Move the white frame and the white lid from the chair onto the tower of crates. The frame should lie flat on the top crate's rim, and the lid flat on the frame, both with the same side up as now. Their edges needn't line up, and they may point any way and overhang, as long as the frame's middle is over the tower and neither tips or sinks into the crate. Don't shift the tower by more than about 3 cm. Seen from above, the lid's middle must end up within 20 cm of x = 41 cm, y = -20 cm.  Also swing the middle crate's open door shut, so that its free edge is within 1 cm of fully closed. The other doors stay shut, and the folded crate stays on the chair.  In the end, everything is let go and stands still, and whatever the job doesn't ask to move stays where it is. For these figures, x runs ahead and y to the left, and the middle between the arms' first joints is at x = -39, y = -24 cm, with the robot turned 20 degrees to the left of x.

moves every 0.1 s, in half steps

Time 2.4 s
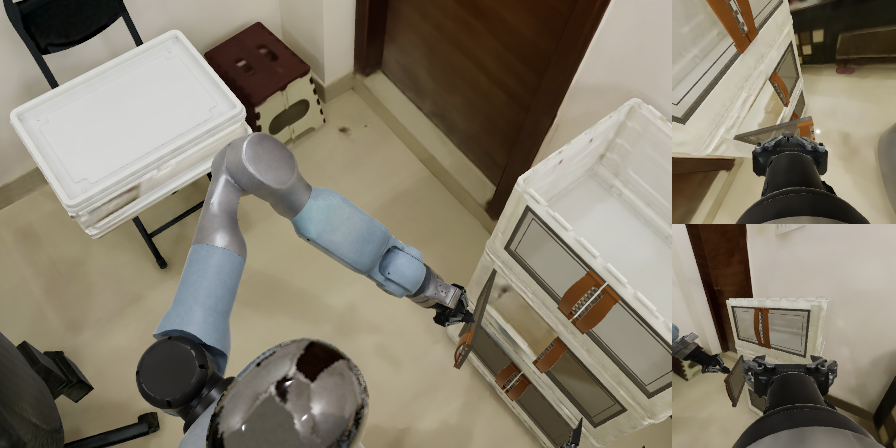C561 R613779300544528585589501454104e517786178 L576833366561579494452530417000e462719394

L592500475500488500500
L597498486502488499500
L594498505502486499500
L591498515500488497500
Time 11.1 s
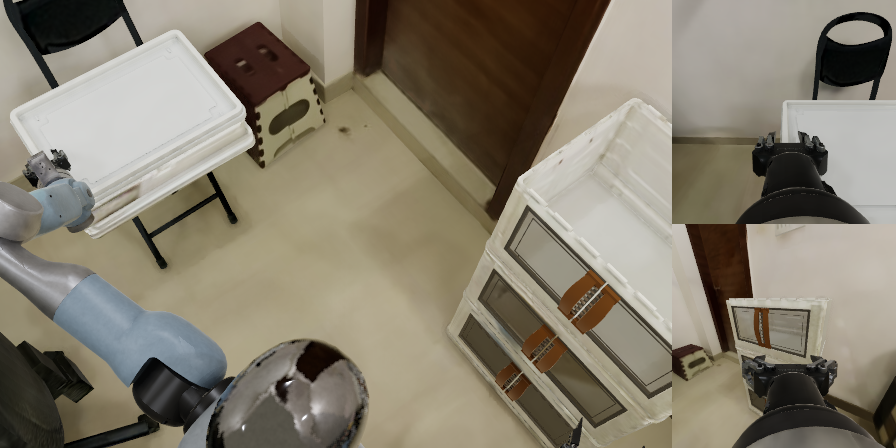C561 R613779300544528585589501454104e517786178 L323812467449548571581499559053e370704359

L497506500
L498500501
hold
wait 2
L499502498498500501460
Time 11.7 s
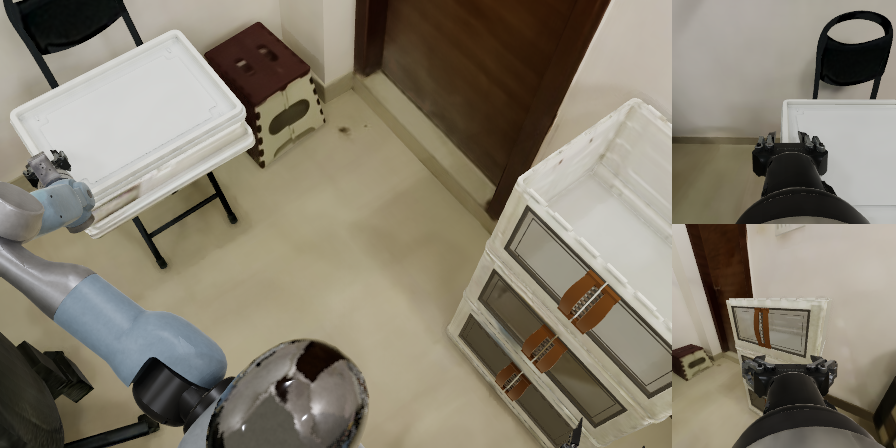C561 R613779300544528585589501454104e517786178 L323812467449548571581499559047e370704359

L500502500500500500460
L500502500500500500460
L500502500500500500477
L500502500500500500482
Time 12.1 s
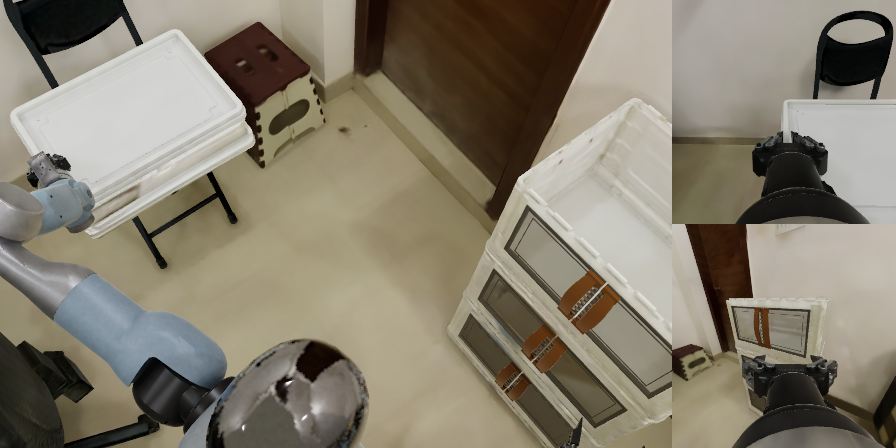C561 R613779300544528585589501454104e517786178 L323812467449548571581499559019e370704358

L500502500500500500482
L502502499500500500482
L502478499
L503456500
L512432504
L526424506499500498490
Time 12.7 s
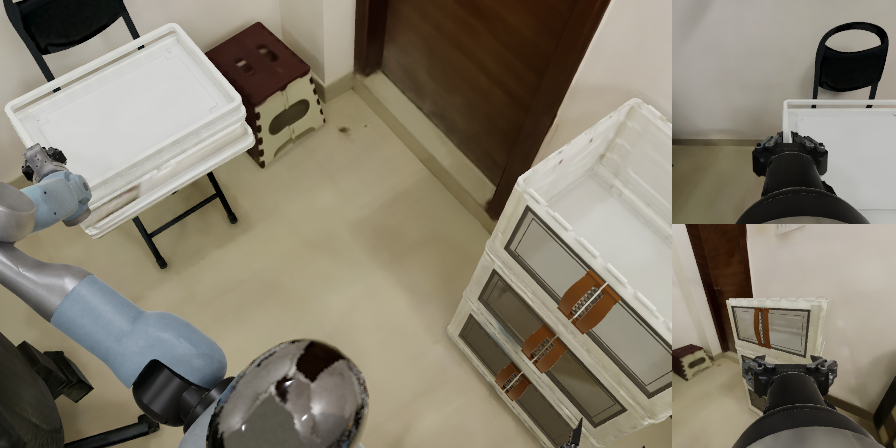C561 R613779300544528585589501454104e517786178 L324803467448549570581500559019e370699355

L532436507
L529450507499502498490
L518478502
L507490503
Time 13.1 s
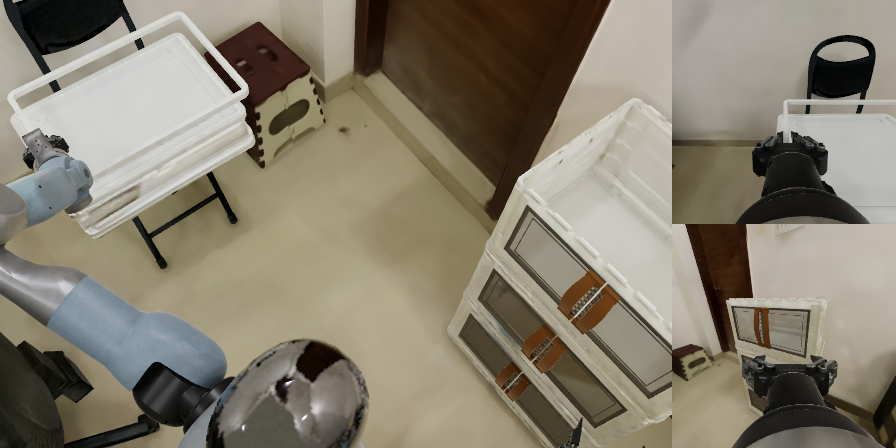C561 R613779300544528585589501454104e517786178 L328795467449550570581500559019e370693352

hold
hold
hold
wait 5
L515478504
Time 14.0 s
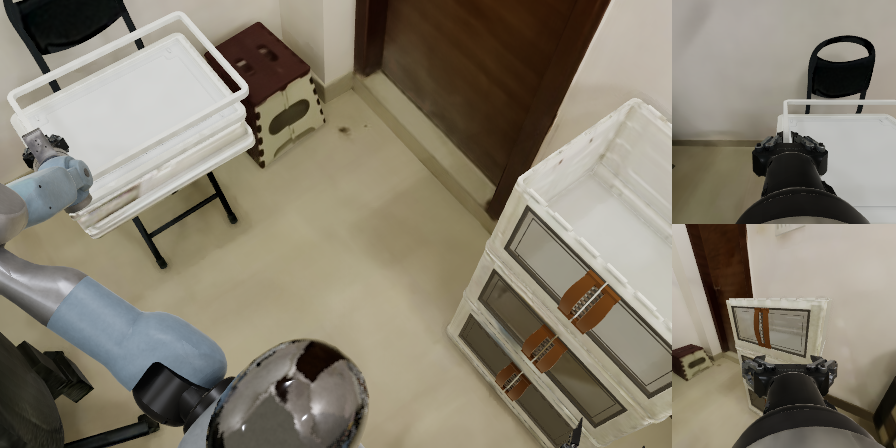C561 R613779300544528585589501454104e517786178 L328795468449550570581500558019e370693352

L532456507500504500490
L559428515502512499490
L575414513502514499490
L596410516502518499490
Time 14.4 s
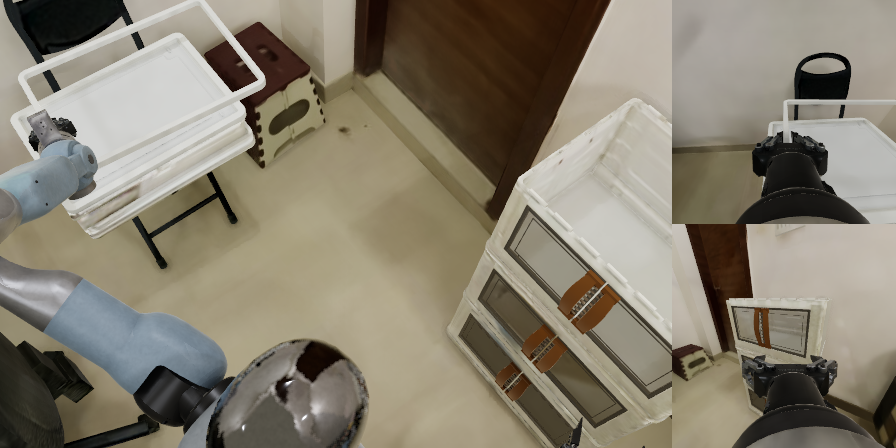C561 R613779300544528585589501454104e517786178 L338782469453550573584500554019e371685346

L610414514499520498490
L619422510499522498490
L622424510502524499490
L627434507500524500490
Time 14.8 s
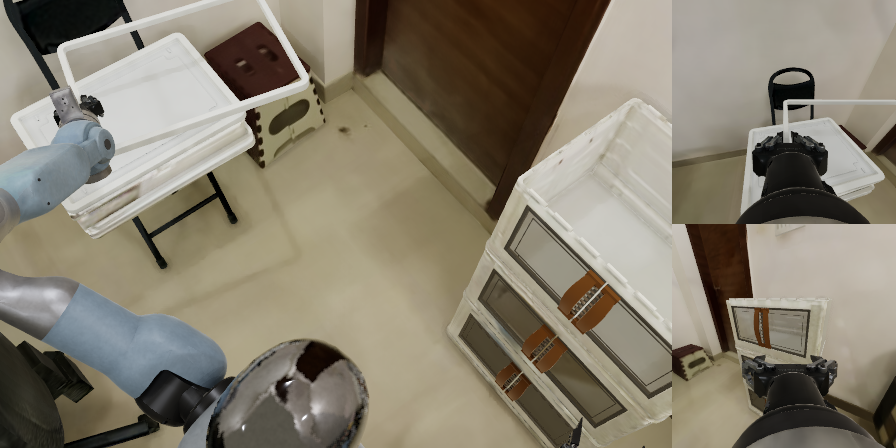C561 R613779300544528585589501454104e517786178 L364763472467550580592500538019e374675338

L628436506500524500490
L632442504502526499490
L632446501502526499490
L635452498499526498490e516478491
